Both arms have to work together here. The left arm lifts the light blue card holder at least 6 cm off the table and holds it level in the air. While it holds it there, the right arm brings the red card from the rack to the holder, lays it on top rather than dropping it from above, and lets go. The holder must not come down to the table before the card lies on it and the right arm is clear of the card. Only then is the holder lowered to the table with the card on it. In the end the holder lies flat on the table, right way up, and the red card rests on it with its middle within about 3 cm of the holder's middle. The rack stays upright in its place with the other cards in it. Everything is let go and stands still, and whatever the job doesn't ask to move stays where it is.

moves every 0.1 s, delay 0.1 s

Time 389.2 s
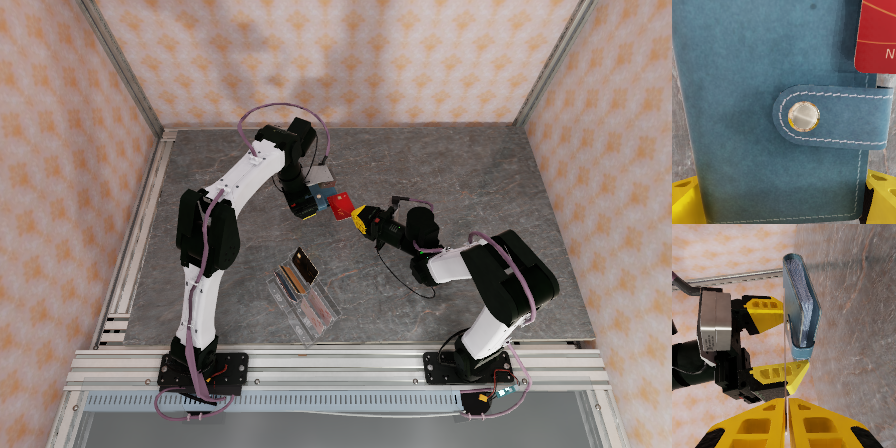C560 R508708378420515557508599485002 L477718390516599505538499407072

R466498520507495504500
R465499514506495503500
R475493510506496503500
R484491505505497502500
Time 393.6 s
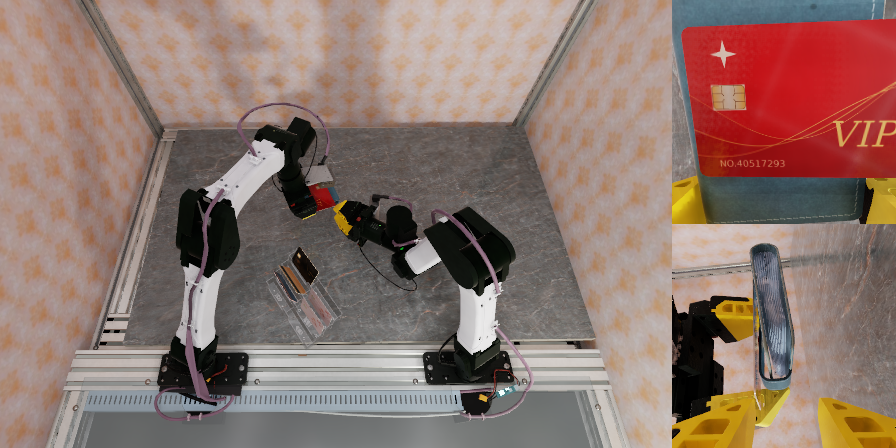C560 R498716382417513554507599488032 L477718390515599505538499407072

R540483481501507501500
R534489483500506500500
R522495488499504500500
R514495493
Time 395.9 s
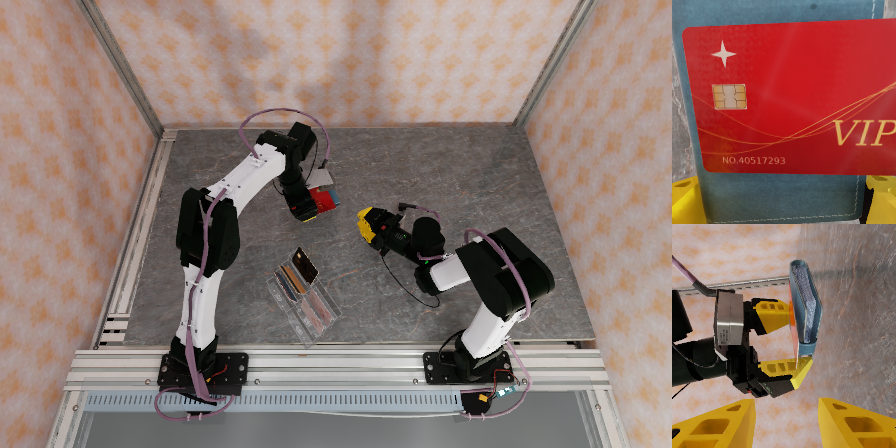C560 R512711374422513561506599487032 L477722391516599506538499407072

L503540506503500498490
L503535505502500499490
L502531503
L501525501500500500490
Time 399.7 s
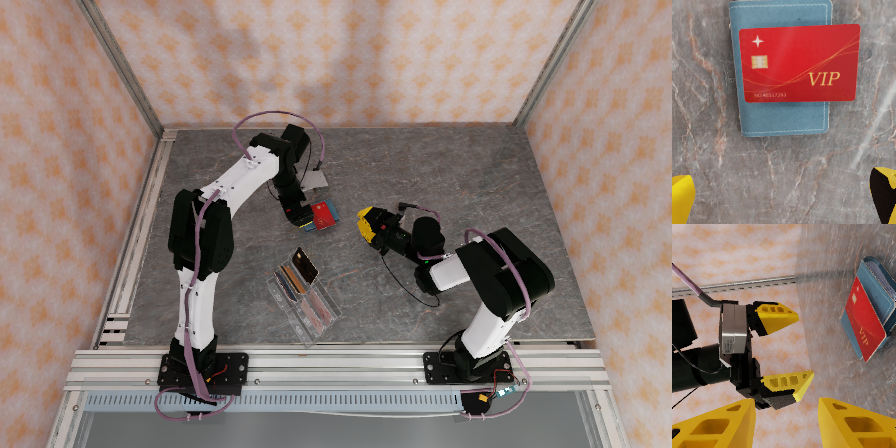C560 R512710375422513561506599487032 L474721389516598506538499407092

L500505499
L500505499
L500504499
L500504499
L500504499
L500504500
L500504500
L500504500
L500504500
L500504500
L500504500
L500504500
L500504500
L500504500
L500504500
L500504500
L500503500
hold
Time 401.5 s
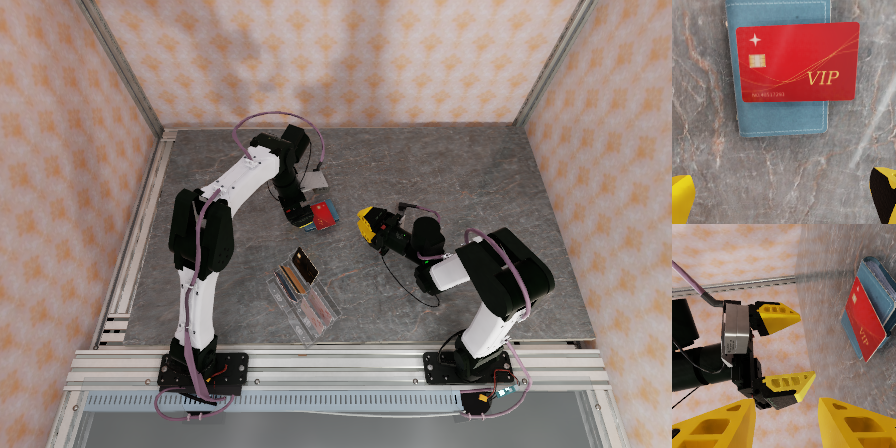C560 R512710375422513561506599487032 L474722389516599505538499407092

hold
hold
hold
hold
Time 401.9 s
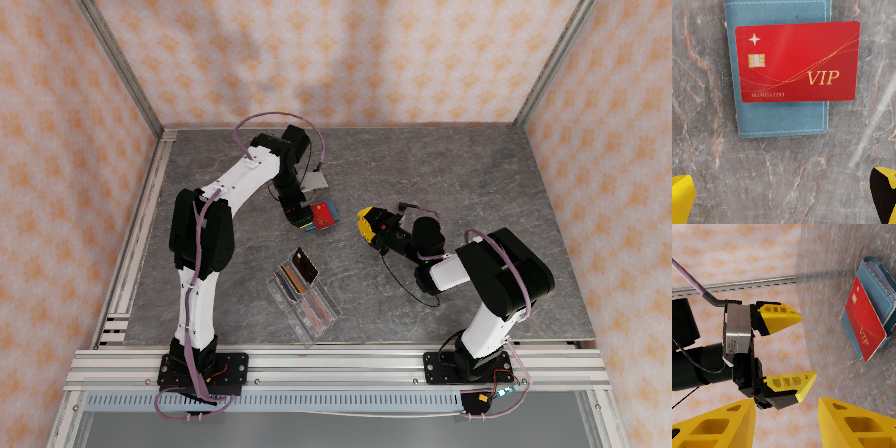C560 R512710375422513561506599487032 L474722389516599505538499407092

hold
hold
hold
hold
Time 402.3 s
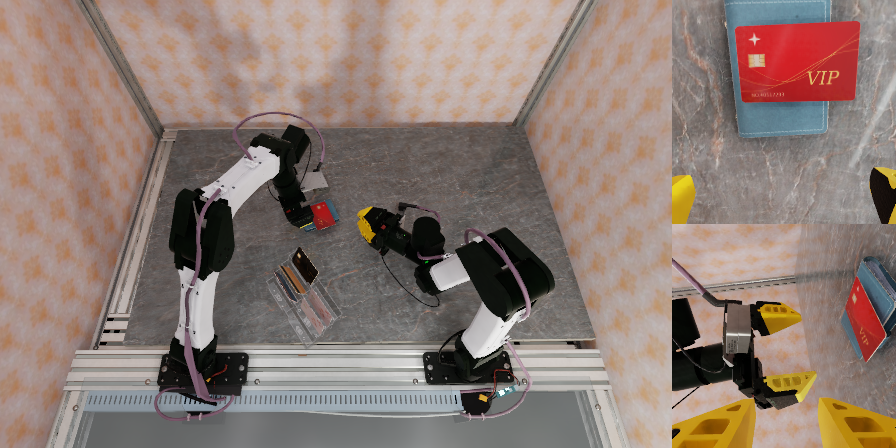C560 R512710375422513561506599487032 L474722389516599505538499407092

done
